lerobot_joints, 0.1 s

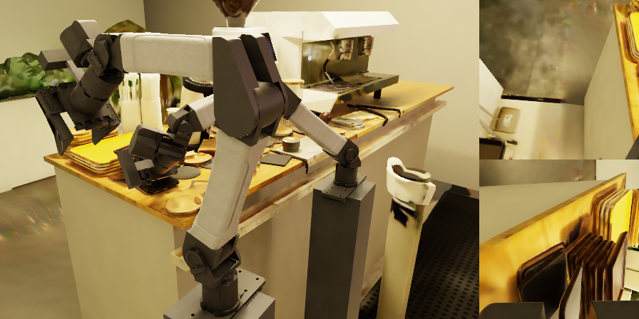R joints 56 142 120 -43 51 -29, 406 37 71, 79 -21 -58, 55 -17 82, 7. L joints 1 72 72 -40 1 1, 341 311 233, 77 0 -64, 0 -100 0, 74. Camera -338 736 481, 53 -77 -36, -82 -57 0
{"right_j1.pos": 55.9, "right_j2.pos": 141.8, "right_j3.pos": 119.8, "right_j4.pos": -43.4, "right_j5.pos": 50.6, "right_j6.pos": -29.3, "right_grip.pos": 9, "left_j1.pos": 1.1, "left_j2.pos": 71.7, "left_j3.pos": 72.1, "left_j4.pos": -40.0, "left_j5.pos": 0.9, "left_j6.pos": 0.7, "left_grip.pos": 100}

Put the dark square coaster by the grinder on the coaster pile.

{"right_j1.pos": 55.6, "right_j2.pos": 144.0, "right_j3.pos": 123.9, "right_j4.pos": -46.3, "right_j5.pos": 49.0, "right_j6.pos": -30.2, "right_grip.pos": 0, "left_j1.pos": 1.1, "left_j2.pos": 71.7, "left_j3.pos": 72.1, "left_j4.pos": -40.0, "left_j5.pos": 0.9, "left_j6.pos": 0.7, "left_grip.pos": 100}
